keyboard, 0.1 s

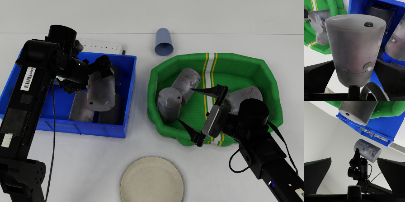R 92 667 373, -81 19 56, -44 44 -78, 88. L -154 675 462, 46 84 29, -86 50 -9, 76. Camera 862, -1 86 50, 100 1 0

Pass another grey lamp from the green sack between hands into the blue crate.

R> d1 f4 w6 k2 q1 l1 L> a12 f5 w3 i1 e1 j3 x40
